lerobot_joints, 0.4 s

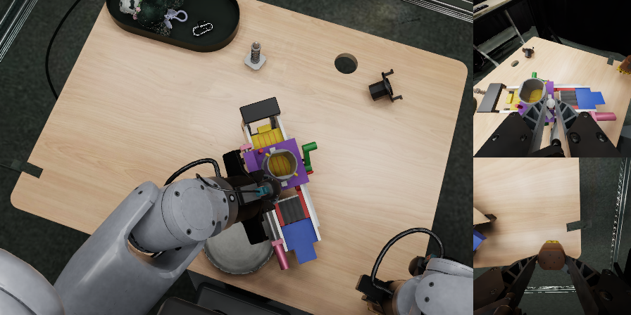R joints -8 -31 -55 -124 134 -4 -46, 176 -212 80, 1 1 -100, -13 -99 -1, 45. L joints -60 78 109 -126 38 39 -41, 284 26 153, 51 -44 -74, -78 -60 -18, 12. Camera 93 23 937, 27 9 -96, 33 -95 0
{"right_j1.pos": -8.3, "right_j2.pos": -30.7, "right_j3.pos": -54.5, "right_j4.pos": -123.9, "right_j5.pos": 134.3, "right_j6.pos": -3.7, "right_j7.pos": -45.8, "right_grip.pos": 57, "left_j1.pos": -59.6, "left_j2.pos": 77.5, "left_j3.pos": 108.7, "left_j4.pos": -126.4, "left_j5.pos": 37.6, "left_j6.pos": 38.7, "left_j7.pos": -40.8, "left_grip.pos": 15}

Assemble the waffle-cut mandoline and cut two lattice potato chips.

{"right_j1.pos": -2.6, "right_j2.pos": -34.8, "right_j3.pos": -53.5, "right_j4.pos": -128.7, "right_j5.pos": 130.2, "right_j6.pos": 1.7, "right_j7.pos": -49.4, "right_grip.pos": 0, "left_j1.pos": -61.8, "left_j2.pos": 77.4, "left_j3.pos": 110.2, "left_j4.pos": -126.3, "left_j5.pos": 39.3, "left_j6.pos": 42.5, "left_j7.pos": -42.7, "left_grip.pos": 0}
